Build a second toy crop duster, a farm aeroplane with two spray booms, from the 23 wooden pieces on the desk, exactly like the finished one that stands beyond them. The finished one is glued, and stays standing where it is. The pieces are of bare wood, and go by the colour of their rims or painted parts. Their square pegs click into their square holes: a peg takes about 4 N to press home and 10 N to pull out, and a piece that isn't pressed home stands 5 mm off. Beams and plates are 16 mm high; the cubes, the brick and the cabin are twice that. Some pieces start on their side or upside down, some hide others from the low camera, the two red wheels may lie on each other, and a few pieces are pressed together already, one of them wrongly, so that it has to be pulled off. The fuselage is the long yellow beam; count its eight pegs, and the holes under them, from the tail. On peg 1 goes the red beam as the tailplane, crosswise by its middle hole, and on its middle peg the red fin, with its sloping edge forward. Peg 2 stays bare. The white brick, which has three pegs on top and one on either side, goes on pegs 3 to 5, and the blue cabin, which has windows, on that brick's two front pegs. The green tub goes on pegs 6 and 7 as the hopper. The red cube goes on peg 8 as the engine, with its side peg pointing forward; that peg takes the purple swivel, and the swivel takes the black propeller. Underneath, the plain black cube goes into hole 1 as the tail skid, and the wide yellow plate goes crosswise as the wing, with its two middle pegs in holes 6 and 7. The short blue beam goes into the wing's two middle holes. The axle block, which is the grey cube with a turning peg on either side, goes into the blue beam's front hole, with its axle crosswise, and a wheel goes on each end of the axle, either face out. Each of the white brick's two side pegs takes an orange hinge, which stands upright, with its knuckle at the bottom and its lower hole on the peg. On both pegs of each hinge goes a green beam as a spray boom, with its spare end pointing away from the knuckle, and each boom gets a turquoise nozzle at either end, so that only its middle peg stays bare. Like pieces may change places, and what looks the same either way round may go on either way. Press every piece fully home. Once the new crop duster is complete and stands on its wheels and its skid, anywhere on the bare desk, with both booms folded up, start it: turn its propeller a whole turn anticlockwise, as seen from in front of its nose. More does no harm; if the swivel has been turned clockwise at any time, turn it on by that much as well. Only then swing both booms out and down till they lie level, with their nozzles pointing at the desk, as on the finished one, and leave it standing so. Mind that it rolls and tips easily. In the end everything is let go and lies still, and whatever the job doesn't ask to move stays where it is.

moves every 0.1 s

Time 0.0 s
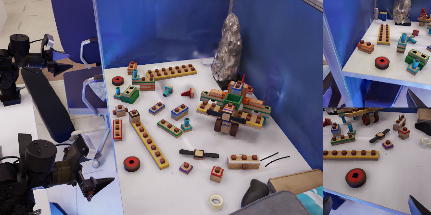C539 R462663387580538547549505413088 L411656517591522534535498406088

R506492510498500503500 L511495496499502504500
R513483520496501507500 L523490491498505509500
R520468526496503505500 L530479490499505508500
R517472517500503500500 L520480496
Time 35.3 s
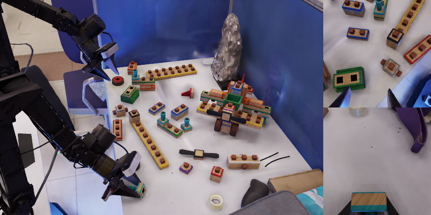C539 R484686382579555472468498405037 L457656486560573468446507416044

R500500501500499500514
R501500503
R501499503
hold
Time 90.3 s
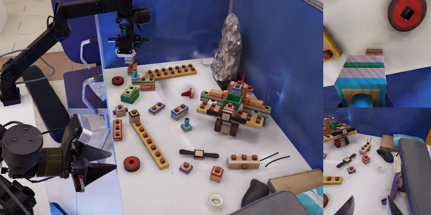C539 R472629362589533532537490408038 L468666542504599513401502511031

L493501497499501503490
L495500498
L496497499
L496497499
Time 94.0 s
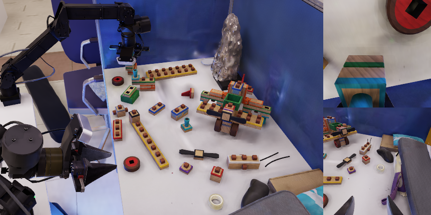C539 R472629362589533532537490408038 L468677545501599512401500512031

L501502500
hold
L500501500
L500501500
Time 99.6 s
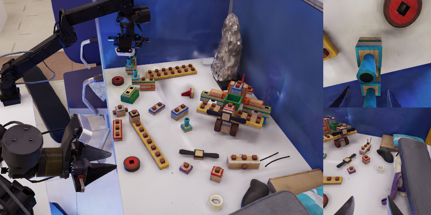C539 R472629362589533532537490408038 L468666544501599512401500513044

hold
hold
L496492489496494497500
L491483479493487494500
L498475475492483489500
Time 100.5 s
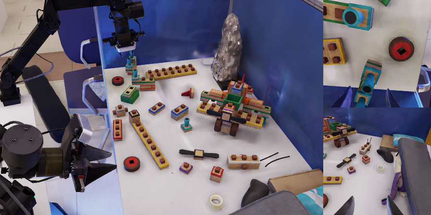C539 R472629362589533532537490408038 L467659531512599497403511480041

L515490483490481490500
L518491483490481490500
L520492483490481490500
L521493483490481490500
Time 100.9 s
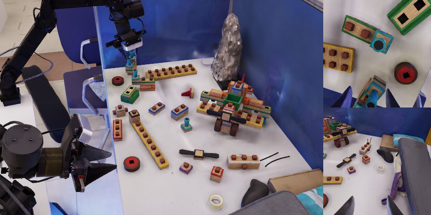C539 R472629362589533532537490408038 L472658524523597489412516456041

L521493484490481490500
L523493484490481489495
L524493484490481489495
L526494485490482489500
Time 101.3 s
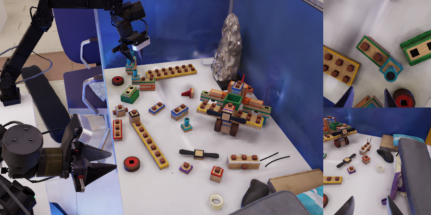C539 R472629362589533532537490408038 L479658518535593485426517435037

L526494485490482489500
L527495486490481489500
L528495485490481489500
L530496486490481489500
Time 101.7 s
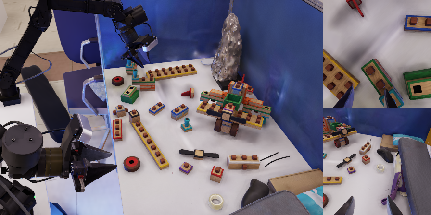C539 R472629362589533532537490408038 L487659512546587483444514418037

L531498486490481488500
L534502487491481488495
L536506488491481489495
L538511490492482490495
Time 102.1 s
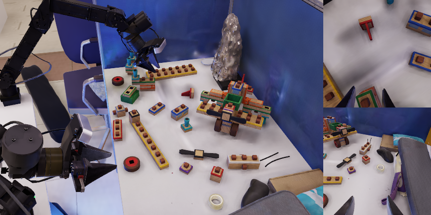C539 R472629362589533532537490408038 L498662506559579485465509407032

L536517492493484492500
L533516495494486493500
L523504499497491493500
L519501500498493494500
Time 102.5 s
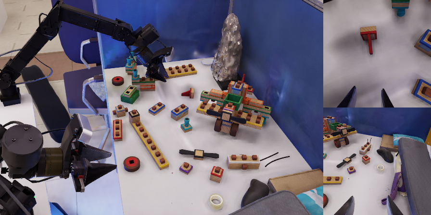C539 R472629362589533532537490408038 L506670503564576489479503402031

L519502500498494494500
L519506499498495495500
L516505499499495496500
L515500500500496495500
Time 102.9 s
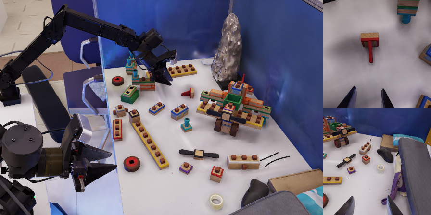C539 R472629362589533532537490408038 L511674502566574490484501401031

L513498500500496495500
L512498500500497495500
L511498501500497496500
L512498501500497496500
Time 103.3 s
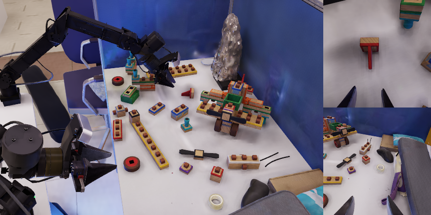C539 R472629362589533532537490408038 L514676501568573491487500401031

L511499501500497496500
L509497501500498496500
L507495501500499497500
L506493502501499497500
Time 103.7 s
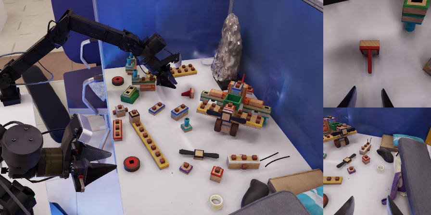C539 R472629362589533532537490408038 L515676501568572491489499401031

L504494502501499497500
L503495502
L503495502
L503494502
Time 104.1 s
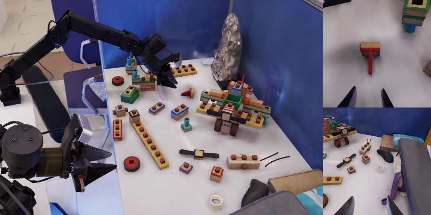C539 R472629362589533532537490408038 L516676501569572492489499401031

L502495501
L501497501
L501497500
L501497500
L500498500
L500498500
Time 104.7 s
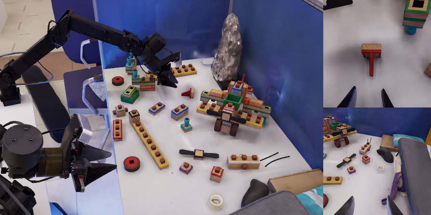C539 R472629362589533532537490408038 L516676502570571492489500401031

L500498500
hold
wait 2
L507508499
L513514498
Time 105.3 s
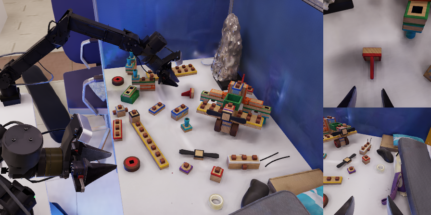C539 R472629362589533532537490408038 L518675501571570493489500401031

L513519498
L508523498
L507519499
L506516499
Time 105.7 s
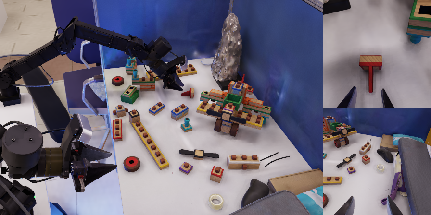C539 R472629362589533532537490408038 L522679501571570492489500401031

L504515498
L504514498
L504513499
L503514499
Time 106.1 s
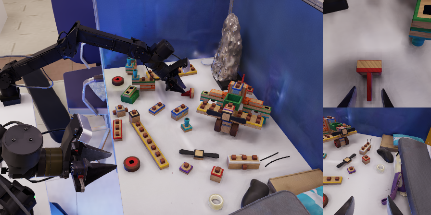C539 R472629362589533532537490408038 L525682500571570492489501401031

L502515499
L501513499
L499510499500500502490
L499507500500500502490
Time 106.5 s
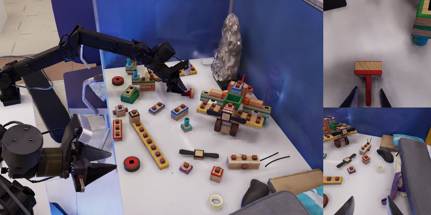C539 R472629362589533532537490408038 L525684500571570492489500401024

L499507500500500502494
L498507500
L498509500
L498507500
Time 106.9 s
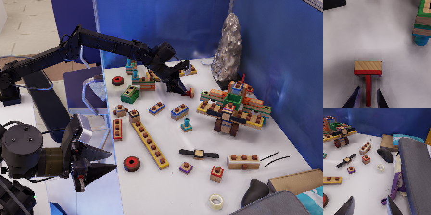C539 R472629362589533532537490408038 L525685500570571492489500401021

L499505500500500501479
L500501500500500500479
L500500500500500500491
hold
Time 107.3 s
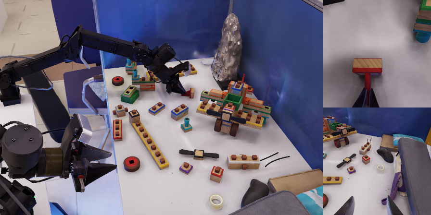C539 R472629362589533532537490408038 L525685500570571492489500401005

L500500500500500500496
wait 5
L500484500
L499469500
L494459495505505500496
L488460491509509500496
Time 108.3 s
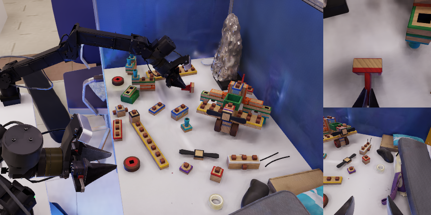C539 R472629362589533532537490408038 L524677500569572493486503401005

L484463487514513500496
L484466486516515499496
L483475487517516500496
L482480488517517500496
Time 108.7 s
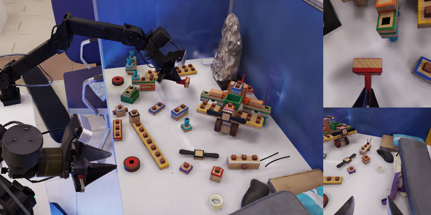C539 R472629362589533532537490408038 L519667495568573493471518406005

L482483488517517500496
L483483487517516499496
L485484487517516498496
L485485487517517498496
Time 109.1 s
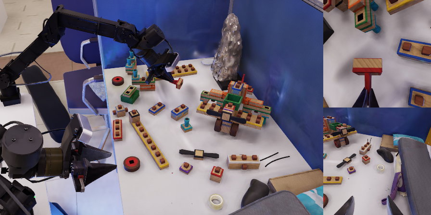C539 R472629362589533532537490408038 L511663489565575494450537422005

L485487487517517498496
L485488487517516498496
L485490487517516498496
L485490487517516498496
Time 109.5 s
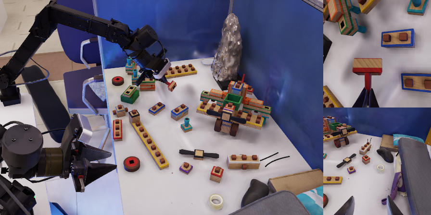C539 R472629362589533532537490408038 L505661485565576496438550439005

L485491488517516498496
L485491488517516498496
L485492487517517499496
L485493487517517499496
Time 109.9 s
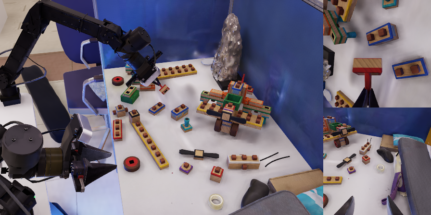C539 R472629362589533532537490408038 L498660479564577498427560468005

L484493487517516499496
L484494488517516499496
L485494488517516498496
L485494488516516498496
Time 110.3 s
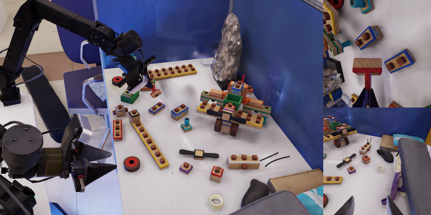C539 R472629362589533532537490408038 L492659474564577501423564496005

L485494487516516499496
L485494487516516499496
L484495487517516499496
L484496488517516499496
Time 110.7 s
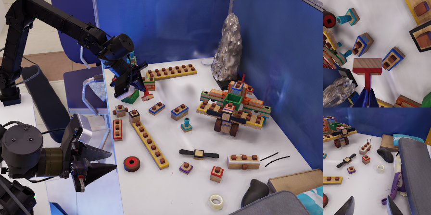C539 R472629362589533532537490408038 L485659469564576503425562525005

L484496488517517499496
L485496488517516499496
L485497488517516499496
L484498487516516499496
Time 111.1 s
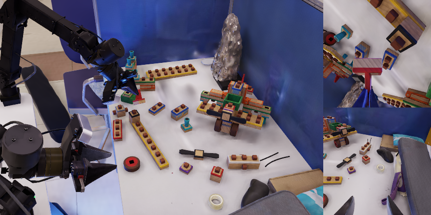C539 R472629362589533532537490408038 L479659464565576504434554551005

L484498488516516499496
L484497488517516499496
L485497488517516499496
L484498488517516499496
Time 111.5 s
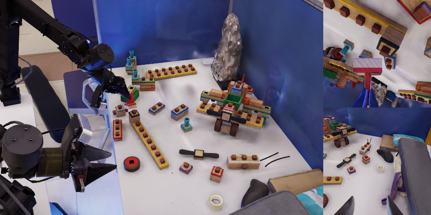C539 R472629362589533532537490408038 L473659459566575506447542574005

L484500489517516499496
L484500488517516499496
L485500488517516499496
L485500488517515499496
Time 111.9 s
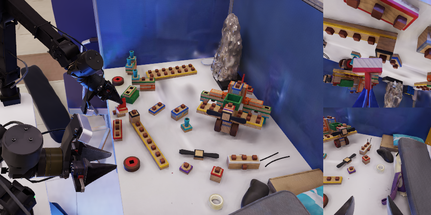C539 R472629362589533532537490408038 L466660454568573507464525590005

L485501489515514499496
L487501491513512499496
L490501494511510499496
L495499498507506499496
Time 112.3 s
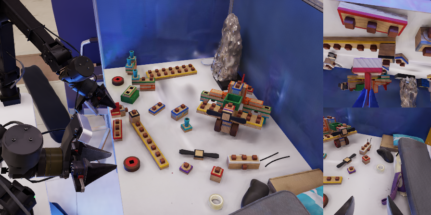C539 R472629362589533532537490408038 L461662450569572507478512597005

L496499498506505500496
L496499498506505499496
L494500497507505500496
L494501497507505500496
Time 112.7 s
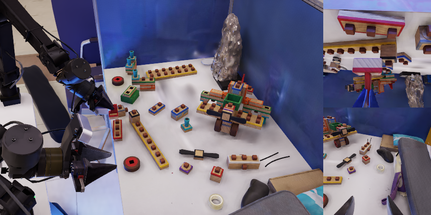C539 R472629362589533532537490408038 L460662449570571507484506599005

L494501497507505500496
L494501498506505500496
L497499500504503499496
L499498502
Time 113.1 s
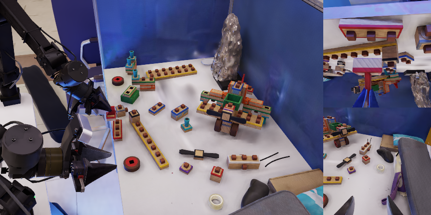C539 R472629362589533532537490408038 L458663447570571507490500599005

L500498502
L500498502
L500498502
L500498501
hold
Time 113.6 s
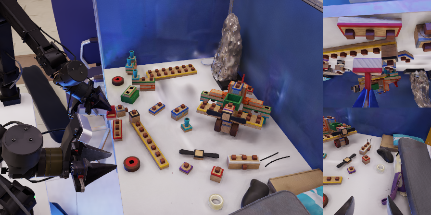C539 R472629362589533532537490408038 L458662448571571508490500599005

hold
hold
L503507501
L506514501
L507516500
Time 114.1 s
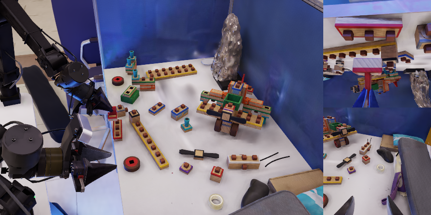C539 R472629362589533532537490408038 L459664448571570508489499599005

L506516499
L506513499
L505512499
L504511499
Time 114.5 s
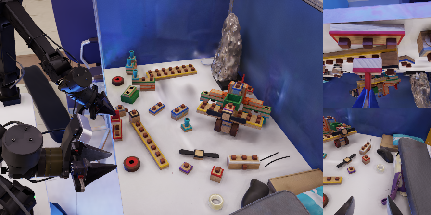C539 R472629362589533532537490408038 L461668448571570509489499599005

L503511498
L502509499
L501509499
L501510499
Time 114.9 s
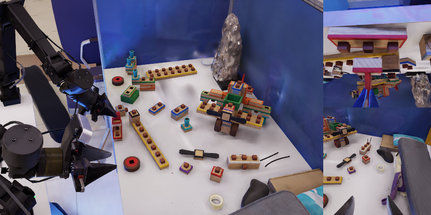C539 R472629362589533532537490408038 L462670448571570508489499599005

L500509499
L500506499
L501504499
L500504499
L500504499
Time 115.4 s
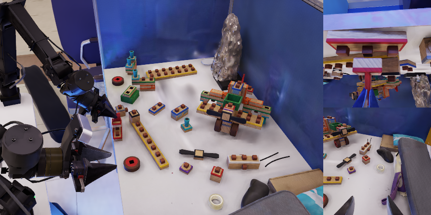C539 R472629362589533532537490408038 L462671448571570508489499599005

L500504498
L500503499
hold
hold
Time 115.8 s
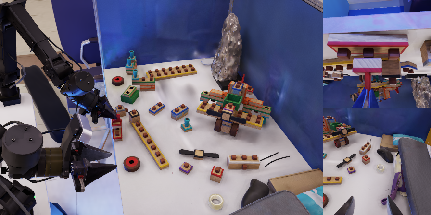C539 R472629362589533532537490408038 L462672448571570508490499599005

hold
L500501500
L500503500
L500503500
L500503500
L500502500
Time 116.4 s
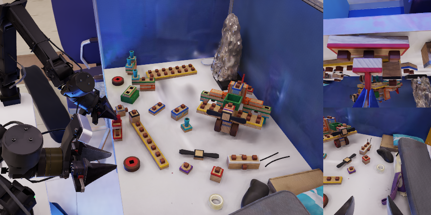C539 R472629362589533532537490408038 L462673448571570508490499599005

L500502500
L500503500
L500503500
L500504500
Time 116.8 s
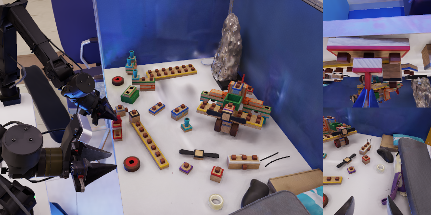C539 R472629362589533532537490408038 L462673448571570508490499599005

L500504500
L498508501
L497511501500501502496
L495512501501501503496
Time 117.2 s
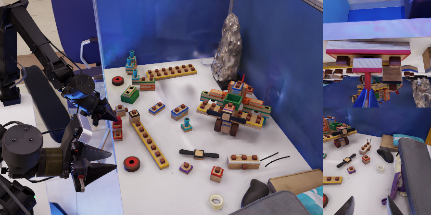C539 R472629362589533532537490408038 L462674448571570507490500599005

L493514502502501505496
L492515502502501506496
L491516503502501506496
L491515503502501506496
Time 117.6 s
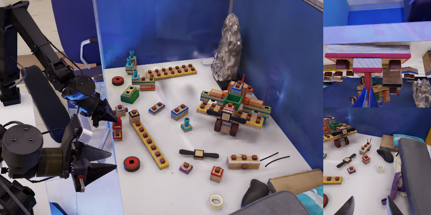C539 R472629362589533532537490408038 L462675448571570508490500599005

L490516503503502506496
L491515503503502506496
L492513503502501505496
L494509502501501504496
L497504501501500502496
L498502501500500501496
L500499500500500500496
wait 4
L499500500500500500516
L499500500500500500516
L500500500500500500512
hold
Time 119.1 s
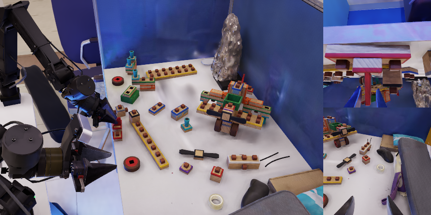C539 R472629362589533532537490408038 L462675448571570508490500599019

hold
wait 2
L494493500
L488487499
L478474498
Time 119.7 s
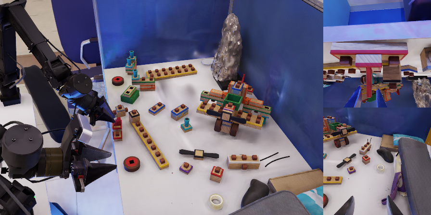C539 R472629362589533532537490408038 L459672447571571507491500600019

L472466498
L480476500
L492492502
L499502504
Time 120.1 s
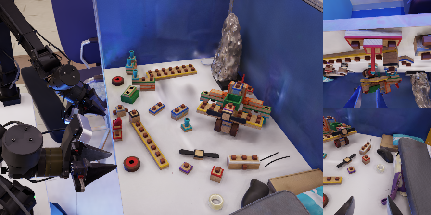C539 R472629362589533532537490408038 L453665446571570506491500600019

L500501503
L500501503
L500501503
L500501502
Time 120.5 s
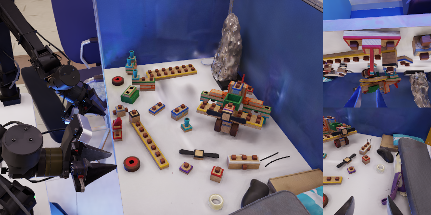C539 R472629362589533532537490408038 L453665447571570507490500600019

hold
hold
hold
R508507509500502503500
R517515519500505505500
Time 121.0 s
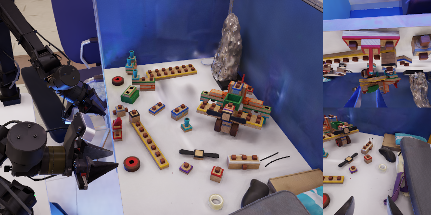C539 R474631366588535533538490408038 L453665447571570508490500599019

R523519521501509507500
R525518518501512506500
R526516518501512506500
R525515519501512506500
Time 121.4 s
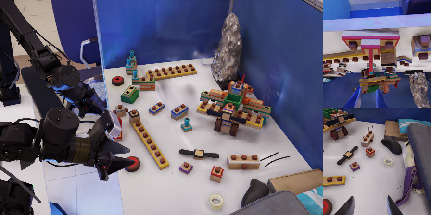C539 R482641375585546525531494405038 L453665447571570508490499599019

R525514520502511505506
R526511520502511504506
R526511521502510504500
R525511522502510504500
